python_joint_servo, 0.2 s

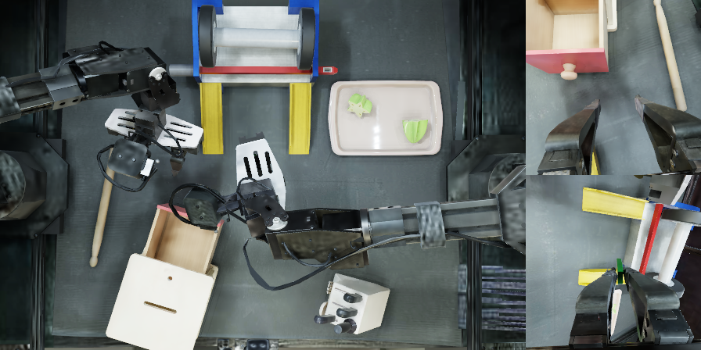R joints 7 18 -4 -34 70 5, 54 6 156, 52 19 -83, 81 18 55, 5. L joints 27 10 24 -30 82 142, 34 172 90, -62 11 -78, 23 97 -5, 41. Camera -1 1 854, 3 -1 -100, 1 -100 1
right.servo_j([0.116, 0.316, -0.064, -0.600, 1.227, 0.082])
right.gripper.move(0.005)
left.servo_j([0.479, 0.181, 0.424, -0.522, 1.426, 2.476])
left.gripper.move(0.041)

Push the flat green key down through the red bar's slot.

right.gripper.move(0.000)
left.servo_j([0.466, 0.228, 0.429, -0.502, 1.410, 2.485])
left.gripper.move(0.042)
